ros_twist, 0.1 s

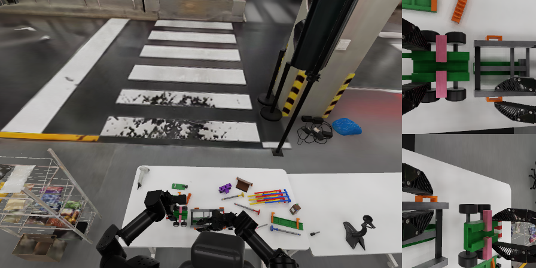R 370 37 65, 1 83 -56, 100 -2 0, 22. L 434 188 108, -1 -27 -96, -100 2 0, 48. Camera -95 78 1398, 69 -4 -72, -2 -100 3

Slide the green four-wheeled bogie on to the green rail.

right_twist: {linear: {x: 0.002, y: -0.014, z: 0.052}, angular: {x: 0.25, y: 0.00, z: -0.01}}
right_gripper: {position: 0.000}
left_twist: {linear: {x: 0.000, y: 0.000, z: 0.000}, angular: {x: 0.00, y: 0.00, z: 0.00}}
left_gripper: {position: 0.003}
